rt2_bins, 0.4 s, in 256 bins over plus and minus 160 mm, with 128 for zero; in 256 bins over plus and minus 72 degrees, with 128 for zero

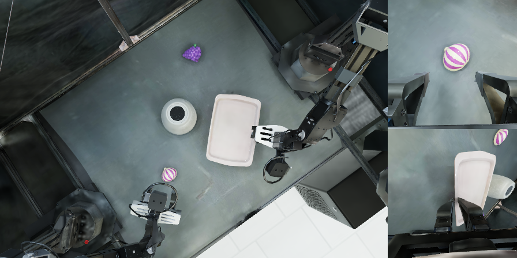R -91 -160 98, 25 30 -92, 64 66 39, 6. L -65 193 51, 43 -48 -76, -75 -66 -1, 61. Camera -18 26 1007, 6 -4 -100, -57 -82 0

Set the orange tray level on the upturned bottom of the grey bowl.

0 157 152 177 126 130 127 255 128 128 128 128 128 128 0
